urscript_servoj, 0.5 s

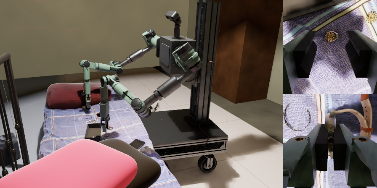R joints 151 -83 -94 -49 27 103 10, 689 -208 88, 3 16 -99, 13 -98 -16, 5. L joints 35 88 -42 -75 -47 101 -43, 580 175 72, 1 -1 -100, -38 -93 0, 33. Torso joints 293. Base. Camera 659 1677 858, -20 -92 -34, -98 21 0
servoj([2.6333, -1.4497, -1.6329, -0.8556, 0.4634, 1.7914, 0.1795]) # right
rq_move(239) # right
servoj([0.6112, 1.5292, -0.7305, -1.3163, -0.8138, 1.7670, -0.7524]) # left
rq_move(144) # left
set_torso([0.293])
set_base([0.000, 0.000, 0.0000])

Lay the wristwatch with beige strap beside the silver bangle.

rq_move(255) # right
servoj([0.6201, 1.5215, -0.7214, -1.3390, -0.8259, 1.7706, -0.8043]) # left
